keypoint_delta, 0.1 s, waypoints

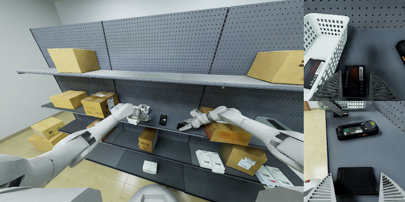R 281 574 600, -63 70 35, 48 0 88, 97. L -49 566 698, 19 71 68, 96 0 -28, 57. Base. Camera 592, 0 46 89, 100 0 0

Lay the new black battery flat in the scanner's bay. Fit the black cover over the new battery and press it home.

R498498499498501497502499505 L500499500505501498497501501 B500500500
